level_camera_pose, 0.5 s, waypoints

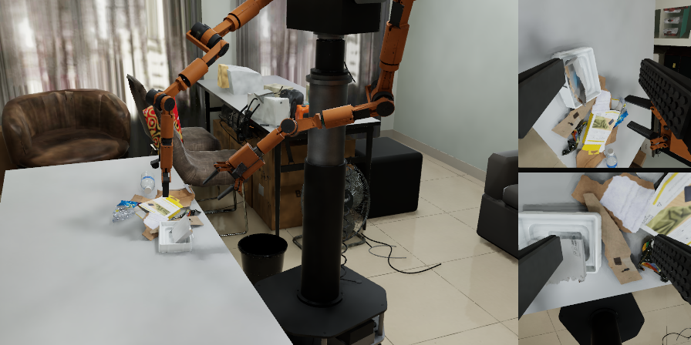R -333 742 1835, -10 99 7, -18 -9 98, 72. L -153 680 1693, -76 65 -7, -65 -76 -3, 62. Base. Camera 910, 0 34 94, 100 0 0
R417685709490599507482491598072 L462670673424565493435424497062 B500500500

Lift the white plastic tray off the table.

R418689708492599508483490598072 L459673678422563494438422490057
